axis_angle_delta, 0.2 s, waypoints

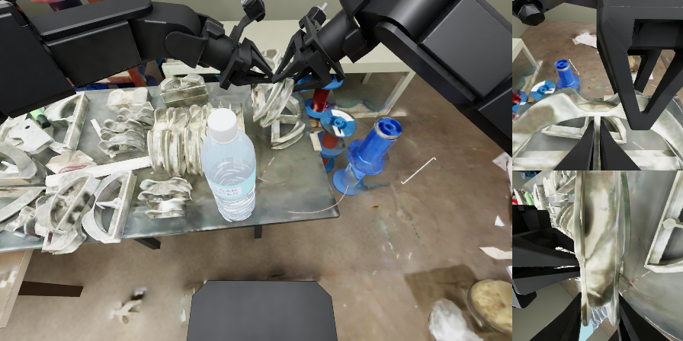R 569 -23 175, -5 70 -71, 5 -71 -70, 32. L 600 2 163, 5 -85 -52, -100 -7 1, 5. Base. Camera 219 25 456, 50 0 -87, 1 -100 0

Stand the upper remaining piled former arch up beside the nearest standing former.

right position: 0.0 0.2 0.0; gripper: 0.0
left position: 0.1 0.1 0.0; rotation: 0.36 -0.68 0.64 0.2; gripper: 0.0
base: 0.0 0.0 0.0
